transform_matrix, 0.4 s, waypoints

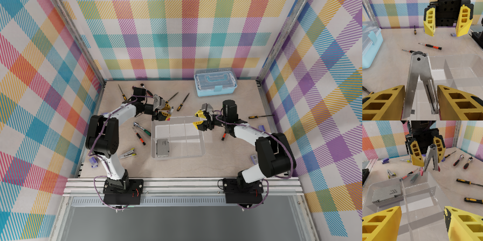R 303 -70 177, 20 95 -26, 97 -22 -7, 51. L 355 73 168, 2 -95 -32, -100 -2 -2, 38. Camera -162 6 950, 51 0 -86, 0 -100 -1
right matrix: 0.126 0.972 0.196 0.303 0.234 -0.221 0.947 -0.070 0.964 -0.073 -0.256 0.177; gripper: 0.051
left matrix: -0.010 -1.000 0.020 0.355 -0.316 -0.015 -0.949 0.073 0.949 -0.016 -0.316 0.168; gripper: 0.038

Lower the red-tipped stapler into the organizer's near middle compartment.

right matrix: 0.020 1.000 0.011 0.317 0.002 -0.011 1.000 -0.062 1.000 -0.020 -0.003 0.202; gripper: 0.048
left matrix: 0.022 -1.000 -0.009 0.319 -0.009 0.008 -1.000 0.001 1.000 0.023 -0.009 0.172; gripper: 0.024
